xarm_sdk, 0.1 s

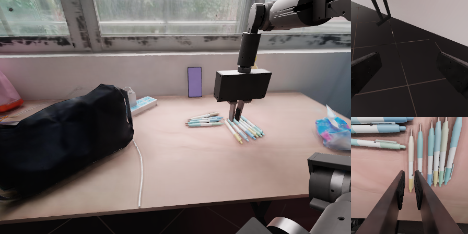R 419 -494 64, 0 0 -100, -43 -90 0, 14. L 566 403 -370, 74 1 -67, 1 -100 0, 86. Base. Head -35 32. Camera 129 -43 370, 70 -49 -52, -57 -82 0
right.set_servo_cartesian([419.4, -493.9, 64.1, -179.9, 0.3, -25.4])
right.set_gripper_position(136)
left.set_servo_cartesian([565.9, 403.3, -369.8, 179.8, -47.6, 0.8])
left.set_gripper_position(850)
base.move(0.0, 0.0, 0.0)
head.move(-34.9, 32.0)

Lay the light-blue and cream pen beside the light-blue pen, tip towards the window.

right.set_servo_cartesian([418.5, -492.6, 101.5, -180.2, 0.4, -25.4])
right.set_gripper_position(561)
left.set_servo_cartesian([566.0, 403.3, -369.7, 179.8, -47.6, 0.8])
base.move(-0.1, 0.0, 0.0)
head.move(-34.7, 32.0)
